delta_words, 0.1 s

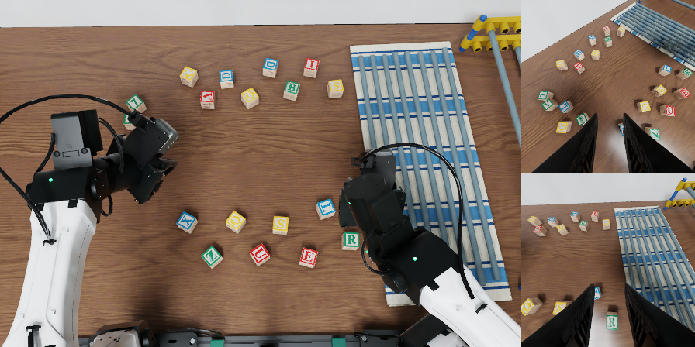R 178 752 266, 0 66 75, 100 -1 1, 40. L -167 722 299, 48 72 49, 72 -1 -70, 31. Camera 925, 0 94 35, 100 0 0

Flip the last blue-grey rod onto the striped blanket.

done
